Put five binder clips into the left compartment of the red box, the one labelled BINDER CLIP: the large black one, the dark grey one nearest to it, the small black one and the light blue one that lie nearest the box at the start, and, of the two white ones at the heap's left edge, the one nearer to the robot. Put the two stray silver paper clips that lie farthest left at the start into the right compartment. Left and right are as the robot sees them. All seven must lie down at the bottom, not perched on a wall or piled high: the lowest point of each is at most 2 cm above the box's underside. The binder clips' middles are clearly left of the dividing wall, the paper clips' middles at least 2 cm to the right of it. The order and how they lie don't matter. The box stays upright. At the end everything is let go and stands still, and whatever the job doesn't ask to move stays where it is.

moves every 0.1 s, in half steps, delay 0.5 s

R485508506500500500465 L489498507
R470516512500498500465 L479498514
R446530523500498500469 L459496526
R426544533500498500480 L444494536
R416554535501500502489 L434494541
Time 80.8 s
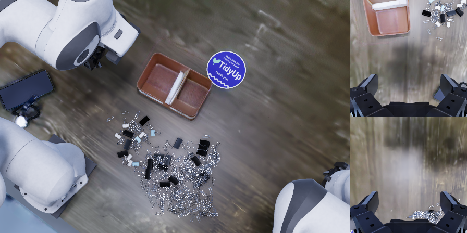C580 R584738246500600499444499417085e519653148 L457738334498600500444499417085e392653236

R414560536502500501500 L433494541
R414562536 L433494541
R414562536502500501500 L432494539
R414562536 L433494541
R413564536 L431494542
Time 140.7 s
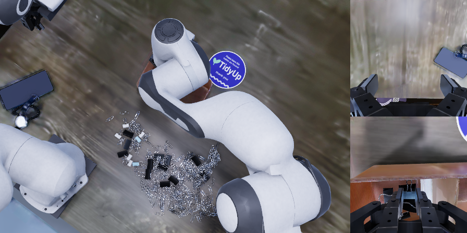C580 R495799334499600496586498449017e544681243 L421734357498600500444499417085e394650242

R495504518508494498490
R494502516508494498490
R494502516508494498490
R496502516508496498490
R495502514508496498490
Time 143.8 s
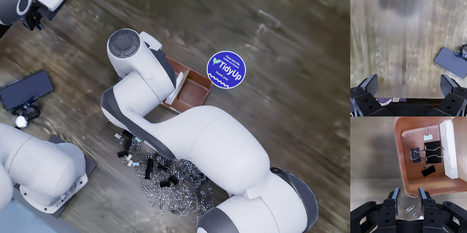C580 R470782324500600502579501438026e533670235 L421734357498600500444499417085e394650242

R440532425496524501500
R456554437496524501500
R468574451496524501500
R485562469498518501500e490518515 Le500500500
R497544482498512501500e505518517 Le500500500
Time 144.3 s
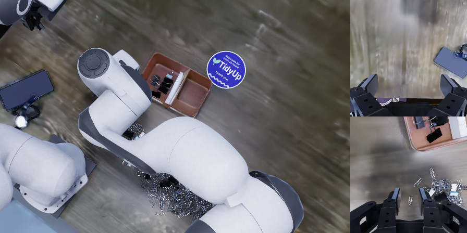C580 R455783313501600501571500430026e527669232 L421734357498600500444499417085e394650242

R498544486498512501500
R497534488500512500500
R496542486498510501500
R497546488498508501500
R497548488498508501500
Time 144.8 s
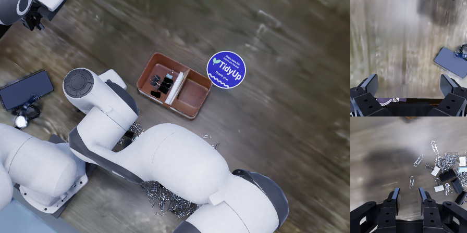C580 R446791304500600500563500423026e522671233 L421734357498600500444499417085e394650242

R500546492500506500500
R500538494500506500500
R498532494
R498526494
R499522496
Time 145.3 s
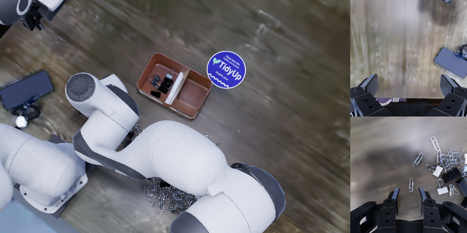C580 R446798303500600500560500420026e522674236 L421734357498600500444499417085e394650242

R499522496
R499522498500506500500
R498516499500506500500
R498512499
R498506499
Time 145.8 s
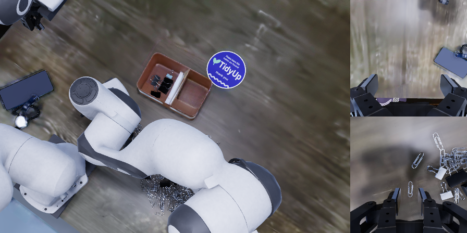C580 R446805303500600500560500420026e521677238 L421734357498600500444499417085e394650242

R498504499
hold
hold
hold
hold
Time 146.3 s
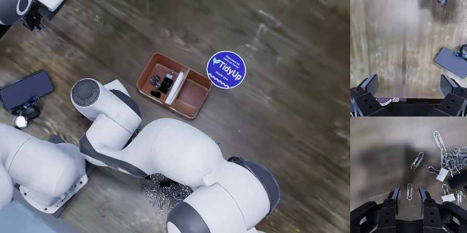C580 R446807302500600500559500419026e521678239 L421734357498600500444499417085e394650242

hold
hold
hold
hold
hold
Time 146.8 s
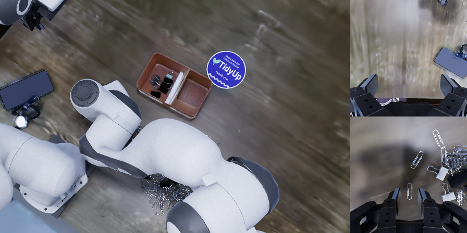C580 R446807302500600500558500418026e520679239 L421734357498600500444499417085e394650242

R501504502
R501508504
R501512504
R501516504
R499518502
R498518501
R498516501
R498516501
R500500500
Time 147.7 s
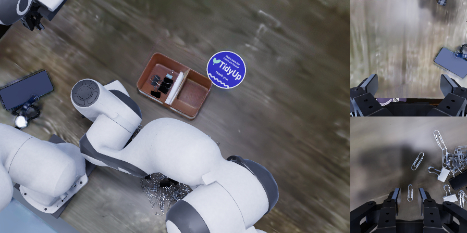C580 R446809303500600500557500418026e520679240 L421734357498600500444499417085e394650242

hold
hold
hold
R500500500500500500474
R500500500500500500474
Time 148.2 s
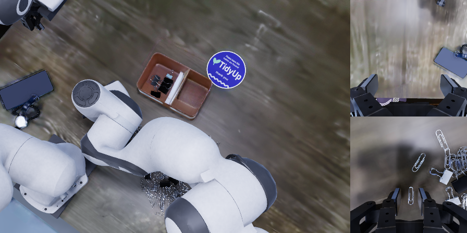C580 R446811303500600500557500418026e520680241 L421734357498600500444499417085e394650242

R500502500500500500479
R501502498500500500489
R501502498500500500493
R501502498500500500493
R501488498500500500493
R501476498
R501440498500510500493
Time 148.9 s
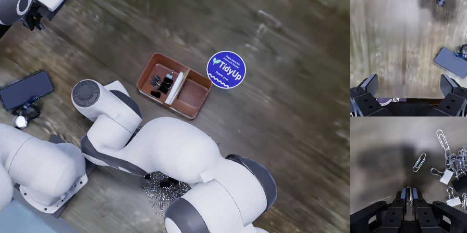C580 R446810303500600500557500418007e520680240 L421734357498600500444499417085e394650242

R502404499500520500493
R516370500498534501493
R534348495496544499493
R572356497495550497493
R603374497495552497493
R620414492493548498493
R623444487493544498493
R611466480491538498493
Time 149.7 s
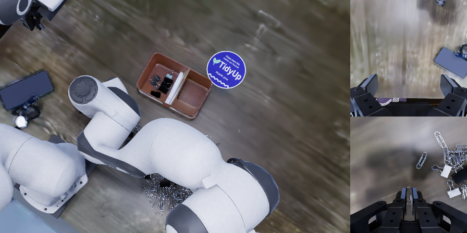C580 R445801306499600502549502413007e521676238 L421734357498600500444499417085e394650242

R604480480492538500493
R602484480494538500493
R600484485496536499493
R599484490496536501493
R599484491496538501493
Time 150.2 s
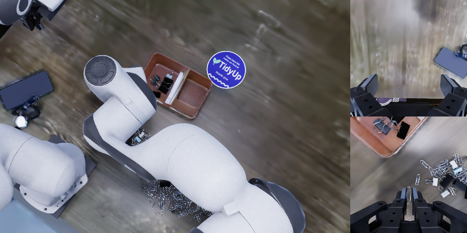C580 R461783312500600503521503402007e527666229 L421734357498600500444499417085e394650242

R593486491499536502493
R595488493499538502493
R593488493499538502493
R591488492499538502493
R592494494499538502493
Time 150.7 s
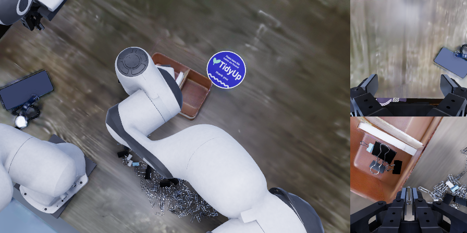C580 R479783315501600501499501400007e532662226 L421734357498600500444499417085e394650242

R590500494499538504493
R583506492499536504493
R565530488499534504493
R546552485499530504493
R529568484497526505493
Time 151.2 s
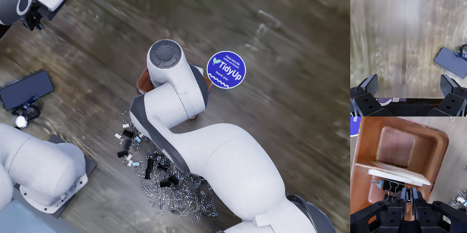C580 R496783319502600500476501403007e536661224 L421734357498600500444499417085e394650242

R512556484497518505493
R503554487497510503493
R499546488
R497542490
R498536492
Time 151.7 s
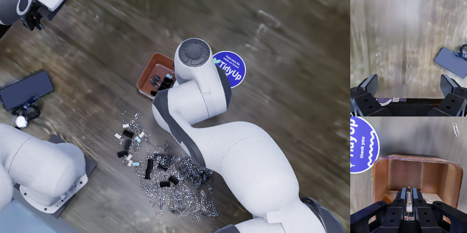C580 R511787321502600501457502410007e540661225 L421734357498600500444499417085e394650242

R498532492
R500526494
R500520494
R501518496
R501518496
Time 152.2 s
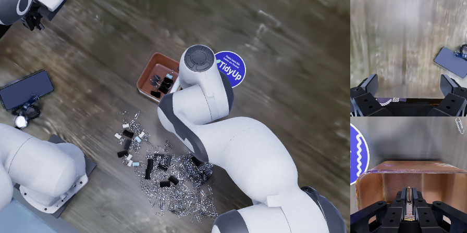C580 R512798320500600499452499412007e541665230 L421734357498600500444499417085e394650242

R499518496
R499512496
R499506498
hold
hold
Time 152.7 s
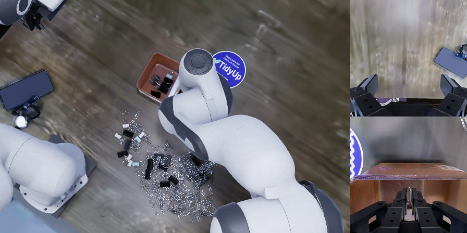C580 R512803319500600499452499412007e541668232 L421734357498600500444499417085e394650242

hold
hold
hold
hold
hold
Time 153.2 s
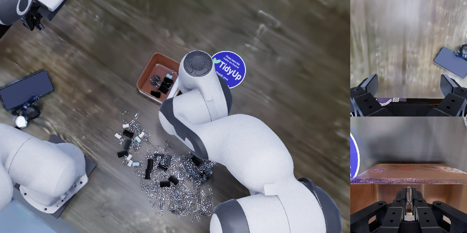C580 R512805319500600499452499412007e541669233 L421734357498600500444499417085e394650242

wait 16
R501492496500500500515
R501484496500500500515
R501462496500500500514
R500442494500500500505
R499414490
R496392486496496501500
R463386477495486504500
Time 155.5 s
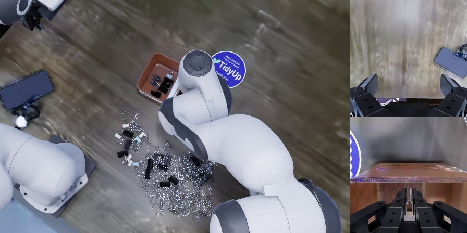C580 R512804320500600500452500412013e541668233 L421734357498600500444499417085e394650242

R431390469495476505500
R408426465495472505500
R398460462495472505500
R396490462493472506500
R399504463491472506500
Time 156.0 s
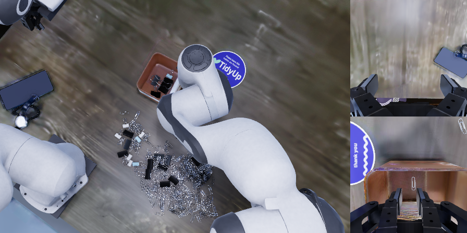C580 R512793321503600502452503412022e539664228 L421734357498600500444499417085e394650242

R402508467493472506500
R403508473493472506500
R401510477493472506500
R399512480493472504500
R398514484495472504500
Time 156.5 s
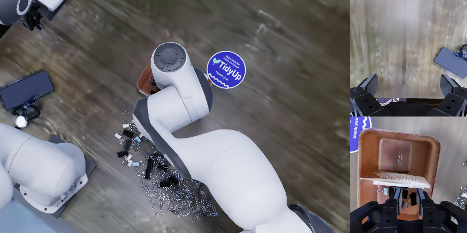C580 R496780317503600503465503407022e535659221 L421734357498600500444499417085e394650242

R400526490495470504500
R402538492495470504500
R407548494494472502500
R423570498495472504500
R437586503495472504500
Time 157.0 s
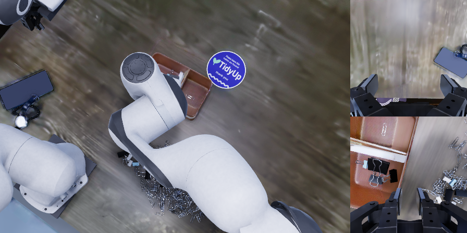C580 R479780311501600502478502402022e531659221 L421734357498600500444499417085e394650242

R448594508495474505500
R462578514495480505500
R474570518495484505500
R481560522497488505500
R483554521500490506500
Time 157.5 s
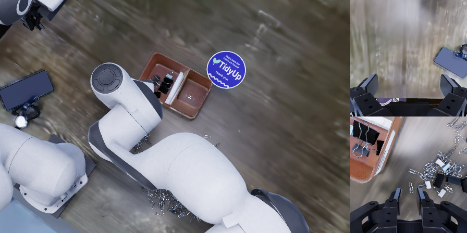C580 R464786307502600502494502400022e526663225 L421734357498600500444499417085e394650242

R484550519500492506500
R486544516500492506500
R486538516499492504500
R486534516499492504500
R484532517499494504500
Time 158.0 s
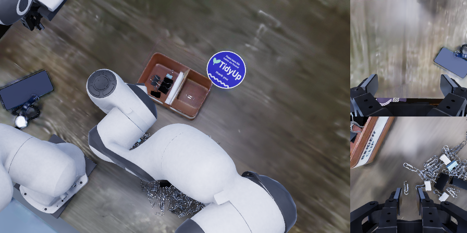C580 R460798306503600500502500400022e524670233 L421734357498600500444499417085e394650242

R484532517500494506500
R486532516500494506500
R488526516500494506500
R488520516499494504500
R488516516499494504500
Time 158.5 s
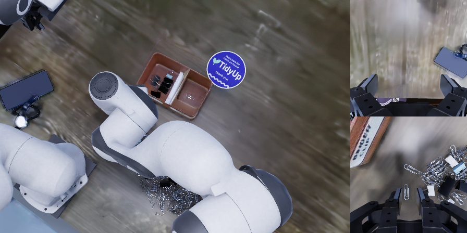C580 R460804306502600500504500400022e523673235 L421734357498600500444499417085e394650242

R486512516499494504500
R487512514499494504500
R487512514499494504500
R491512511
R492510508
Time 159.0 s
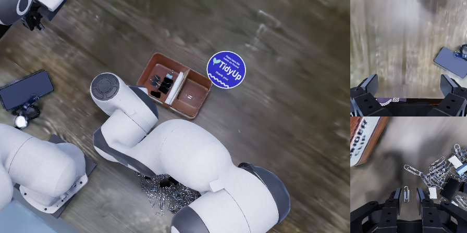C580 R459806306502600500505500400022e523674237 L421734357498600500444499417085e394650242

R495506505
hold
hold
R499496498
R501496498
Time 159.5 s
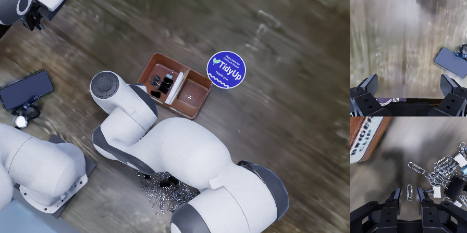C580 R458807307501600500507500400022e523676238 L421734357498600500444499417085e394650242

R501496498
R501496498
R501496498
R501496498
R501496498
R501496498
R501496498
R501496498
R501496498
R501496496
R501498496
R503498495
R503500495
R503500495
R502504493
R500510494
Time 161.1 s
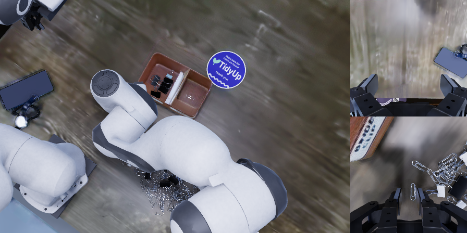C580 R458808309500600500508500400022e523677239 L421734357498600500444499417085e394650242

R501514496
R499516498
R500520500
R498524501
R499528502
R497530505
R498528507
R498524509
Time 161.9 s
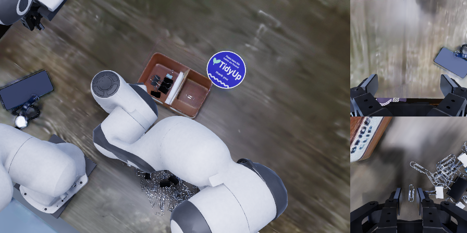C580 R458809308500600499508499400022e523677239 L421734357498600500444499417085e394650242

R498520509
R500500500500500500500
hold
hold
hold
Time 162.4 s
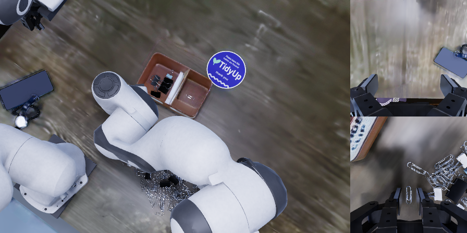C580 R458810307500600499508499400022e523677239 L421734357498600500444499417085e394650242

R500500500500500500478
R500500500500500500478
R500500500500500500482
R499502498500500500492
R499502498500500500493
R499502498500500500493
R500486500500500500493
R500472500
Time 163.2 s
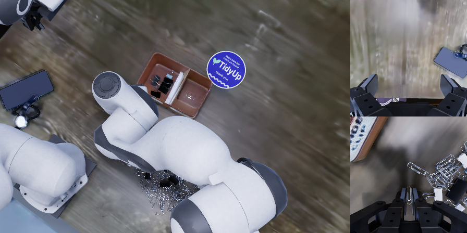C580 R458810307500600499508499400007e523677239 L421734357498600500444499417085e394650242

R500434500500506500493
R501398498500514500493
R525366499499524498493
R549350497499530496493
R576374498499532496493
R592404496499530496493
R600434493497528497493
R575462488497520497493
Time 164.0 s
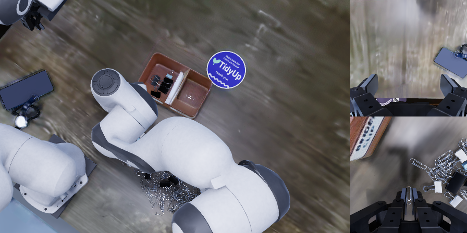C580 R457804308498600499504499400007e524674237 L421734357498600500444499417085e394650242

R574478490497520497493
R575484492497520497493
R584484496498522499493
R570484497498520499493
R575486502499520498493
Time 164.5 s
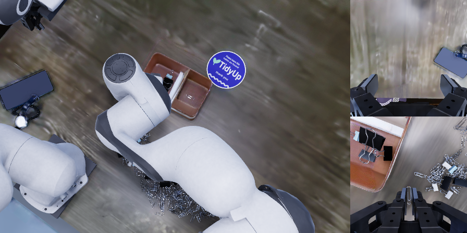C580 R470784312499600501488501401007e529663226 L421734357498600500444499417085e394650242

R580488503499520498493
R588490505499522498493
R571490503500518500493
R574494505502520499493
R574498507502520499493
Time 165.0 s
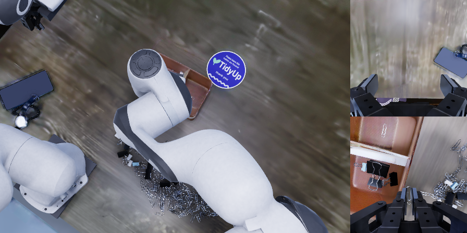C580 R484782313499600500477499403007e534660223 L421734357498600500444499417085e394650242

R583502508502522499493
R566500507502518501493
R554524506502518501493
R538548504502518501493
R532566502502518501493
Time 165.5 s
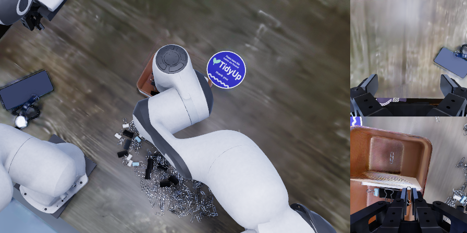C580 R498782314500600499466499406007e537659221 L421734357498600500444499417085e394650242

R519560503500514500493
R510562508500510500493
R503556510
R499552513
R497546513
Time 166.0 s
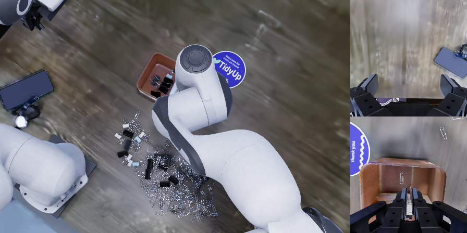C580 R511786316500600500456500410007e540659221 L421734357498600500444499417085e394650242

R497540513
R497534513
R497530513
R500526515
R500526515
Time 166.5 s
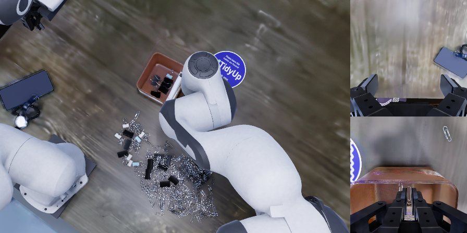C580 R513796315498600498452498412007e541662226 L421734357498600500444499417085e394650242

R500526515
R498522515
R498516515
R498512517
R500508516
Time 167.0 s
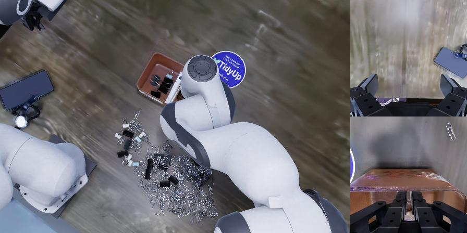C580 R513801314498600498452498413007e541664229 L421734357498600500444499417085e394650242

R501506518
R498506517
R497504513
R498504509
R499502504
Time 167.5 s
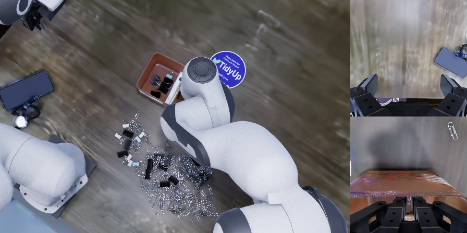C580 R513803314498600498452498413007e541666230 L421734357498600500444499417085e394650242

hold
hold
hold
hold
hold
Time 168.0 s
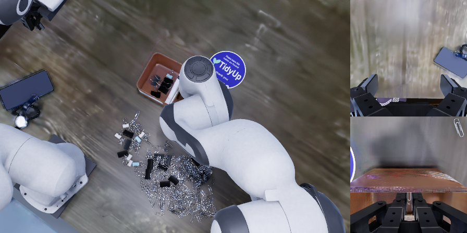C580 R512804316500600500451500413007e541666231 L421734357498600500444499417085e394650242

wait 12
R501490498500500500522
R501480498500500500522
R501458498500500500520
R501438496500500500511
R495412491498494501500
R492392488498490501500
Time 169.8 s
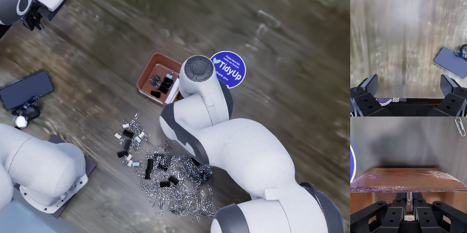C580 R512804316500600500451500413008e541667231 L421734357498600500444499417085e394650242

R473396476497476503500
R458404466497462503500
R435432453495452505500
R423458444495448505500
R443480451495462505500
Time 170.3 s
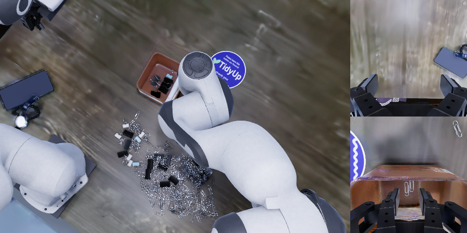C580 R512796318502600501452502412029e540663227 L421734357498600500444499417085e394650242

R443494451495460504500
R439500450495458504500
R452500459495466504500
R443500458497462503500
R434498456497456503500
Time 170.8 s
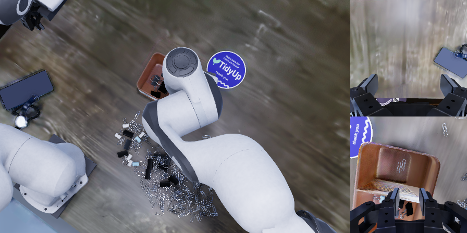C580 R502781314502600502473502404029e537657219 L421734357498600500444499417085e394650242

R450498462499464502500
R441498460499462502500
R436498457498456501500
R451498466498464501500
R444498463500460500500
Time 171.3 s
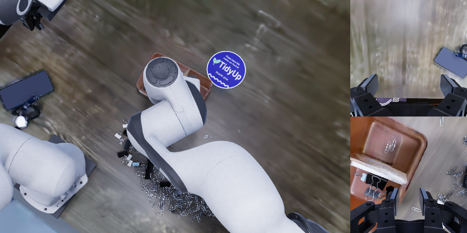C580 R492781308501600501496501400029e535656217 L421734357498600500444499417085e394650242

R439500461500456500500
R456500468500464500500
R445502465500460500500
R438504463500454500500
R452504470498462499500
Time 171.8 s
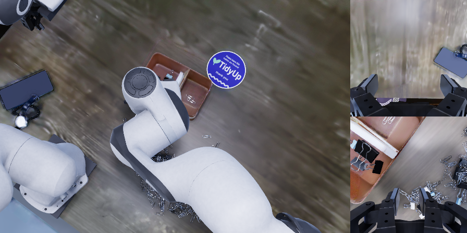C580 R479781302500600500518500402029e533656216 L421734357498600500444499417085e394650242

R443514466498460501500
R437526466498454501500
R451526474496464501500
R446544475496460501500
R444558478497454503500
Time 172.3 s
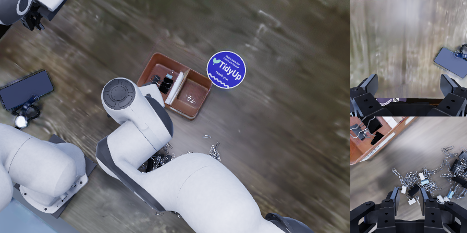C580 R469780296500600501540501408029e530656215 L421734357498600500444499417085e394650242

R453552488497464503500
R455566494497462505500
R461572500497460505500
R469566507498464507500
R475568509496472507500
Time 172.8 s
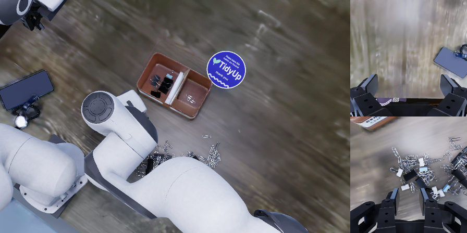C580 R460783289502600501560500420029e528657217 L421734357498600500444499417085e394650242

R481562514498480507500
R483556515497486505500
R485548514499488504500
R483542513499490504500
R485536512499492504500
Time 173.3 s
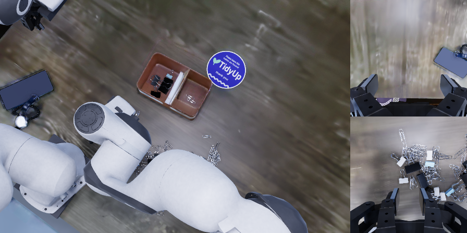C580 R455793286503600501576499434029e527661223 L421734357498600500444499417085e394650242

R485534512499492504500
R487532514499492504500
R487532514499492504500
R487530512499494504500
R487524512499494504500
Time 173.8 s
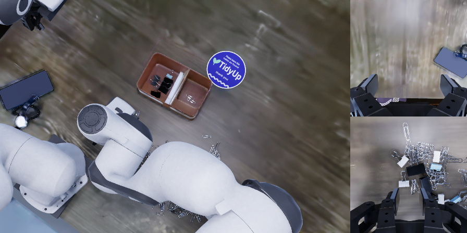C580 R454800286502600500579498439029e526666229 L421734357498600500444499417085e394650242

R487518512501494504500
R487514512502496506500
R487512512502496506500
R489512511
R492512508
